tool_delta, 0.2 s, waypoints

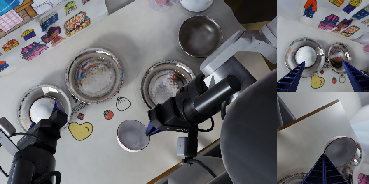R 27 913 37, -52 74 -42, -83 -55 6, 3. L -230 887 84, -11 67 73, 71 -46 54, 93. Camera 1016, 0 99 15, 100 0 0

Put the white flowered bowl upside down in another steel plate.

R498512494487508508497 L489513481486499489511
